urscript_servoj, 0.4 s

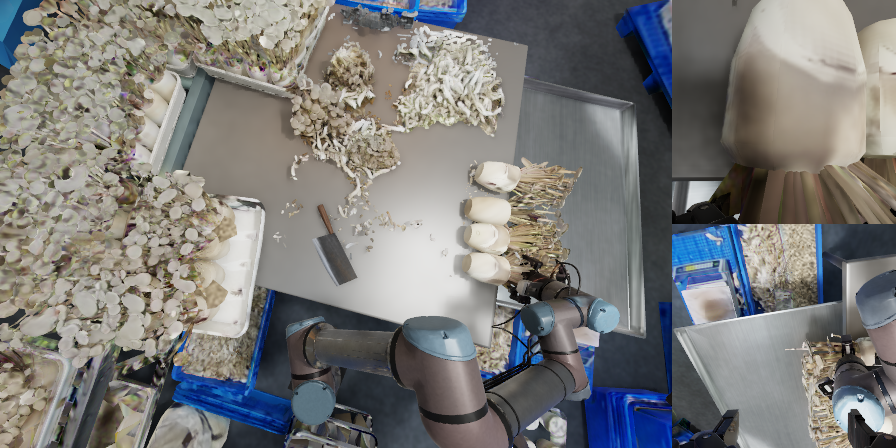R joints 45 -128 110 -94 -70 -41, 370 -358 428, 49 -1 -87, 0 100 -1, 87. L joints 32 -49 77 -114 -67 -342, 570 -170 41, 28 26 -92, 92 19 34, 87. Camera 334 371 1026, 16 8 -98, 38 -92 -1
servoj([0.7880, -2.2287, 1.9117, -1.6326, -1.2259, -0.7111]) # right
rq_move(1) # right
servoj([0.5534, -0.8477, 1.3509, -1.9873, -1.1751, -5.9697]) # left
rq_move(0) # left

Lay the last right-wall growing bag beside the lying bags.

servoj([0.5335, -0.9642, 1.2593, -1.7709, -1.1777, -5.9907]) # left
